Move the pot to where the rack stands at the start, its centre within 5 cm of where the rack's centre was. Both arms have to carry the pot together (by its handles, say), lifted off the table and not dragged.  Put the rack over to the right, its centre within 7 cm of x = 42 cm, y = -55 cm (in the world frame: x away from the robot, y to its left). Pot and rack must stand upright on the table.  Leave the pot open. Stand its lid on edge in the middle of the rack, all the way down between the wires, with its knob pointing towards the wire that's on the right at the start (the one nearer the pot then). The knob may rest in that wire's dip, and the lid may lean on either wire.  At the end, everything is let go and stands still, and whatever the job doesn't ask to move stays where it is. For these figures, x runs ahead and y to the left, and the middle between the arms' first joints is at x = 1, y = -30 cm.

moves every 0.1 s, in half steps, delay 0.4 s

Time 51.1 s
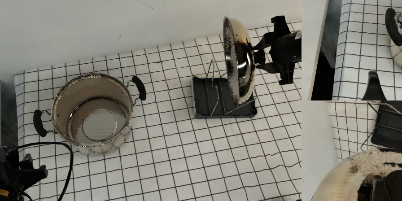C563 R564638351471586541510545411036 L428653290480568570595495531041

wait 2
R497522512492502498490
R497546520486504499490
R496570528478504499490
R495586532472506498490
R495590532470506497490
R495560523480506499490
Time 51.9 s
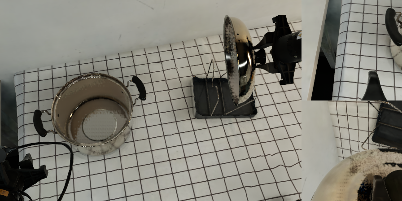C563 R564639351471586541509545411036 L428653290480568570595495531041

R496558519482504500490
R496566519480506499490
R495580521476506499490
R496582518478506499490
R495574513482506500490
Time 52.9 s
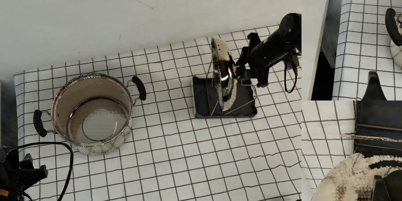C563 R562668360474595516504517402036 L428653290480568570595495531041

R499532496492502500490
R501530496492502498490
R501524494494500499490
R499524494
R499526494
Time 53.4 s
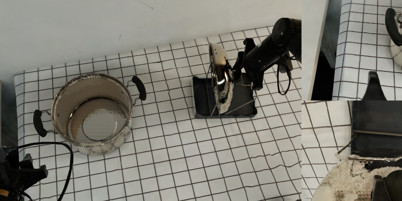C563 R562675361474596512503513401036 L428653290480568570595495531041

R499522494
R500518492494500499490
R500514492494500499490
R499514494494500499490
R499512494
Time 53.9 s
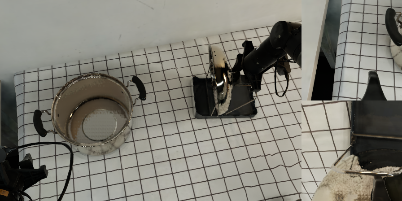C563 R562678361475596512502513401036 L428653290480568570595495531041

R499512494494500501490
R499510494
R499506494
R499504494
R499502496
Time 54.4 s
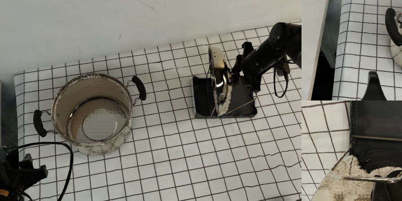C563 R562679361475596512502513401036 L428653290480568570595495531041

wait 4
R500502498498500500525
R500502498498500500525
R500500498500500500520
hold
hold
hold
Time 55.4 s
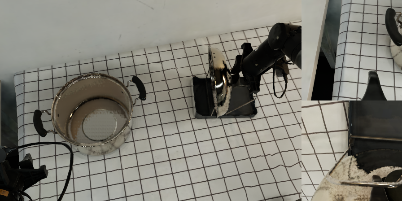C563 R562679360474596511502511401048 L428653290480568570595495531041

hold
R508478494504498499500
R515454489506498499500
R528420476515496499500
R539396464518496500500
R555394449526494502500
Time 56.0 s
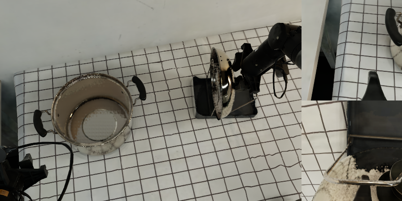C563 R562679360474596510502511401059 L428653290480568570595495531041

R564402437530492503500
R559424440526492502500
R547438449522492503500
R526464469514494503500
R510482484508496502500
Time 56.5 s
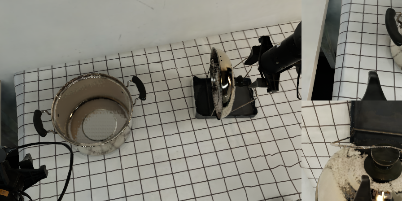C563 R569663354473594522503523403059 L428653290480568570595495531041

R501492494
R498494498
R500494500
R500494500
R500496500
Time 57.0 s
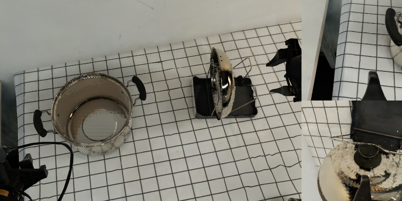C563 R576653346470590531505533406059 L428653290480568570595495531041

hold
hold
hold
hold
hold
hold
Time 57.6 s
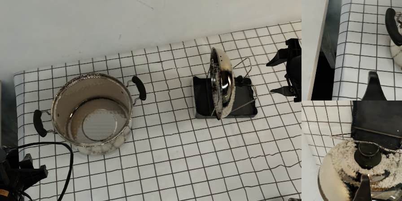C563 R576653346470590531505534406059 L428653290480568570595495531041

hold
hold
hold
hold
hold
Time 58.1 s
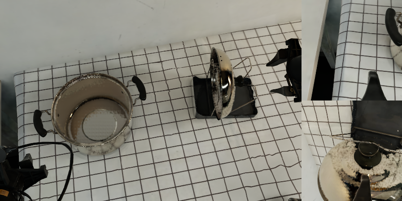C563 R576653346470590531505534406059 L428653290480568570595495531041

hold
hold
hold
hold
hold
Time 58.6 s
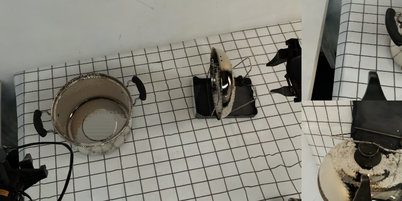C563 R576653346470590531505534406059 L428653290480568570595495531041

done
